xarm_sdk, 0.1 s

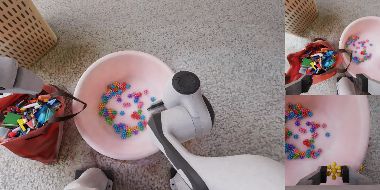R 330 -128 209, 0 -2 -100, 33 -94 2, 24. L 329 341 442, -1 2 -100, -1 -100 -2, 77. Camera 190 -10 871, 27 -1 -96, -2 -100 0
right.set_servo_cartesian([329.9, -127.7, 208.8, 178.7, 0.3, 19.6])
right.set_gripper_position(264)
left.set_servo_cartesian([329.5, 340.9, 441.6, -178.8, 0.3, -0.8])
left.set_gripper_position(843)

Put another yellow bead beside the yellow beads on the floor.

right.set_servo_cartesian([323.6, -132.9, 210.4, 179.6, -0.3, 16.5])
right.set_gripper_position(214)
left.set_servo_cartesian([329.4, 340.9, 441.6, -178.8, 0.3, -0.8])
left.set_gripper_position(844)
